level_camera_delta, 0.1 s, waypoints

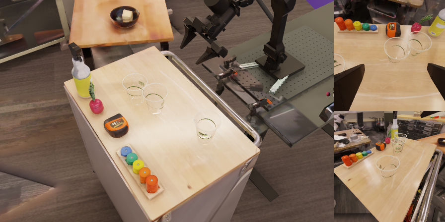R 84 673 823, -64 67 -37, -55 -7 83, 86. Camera 920, 0 76 65, 100 0 0

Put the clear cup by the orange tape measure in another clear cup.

R427587433501499501500
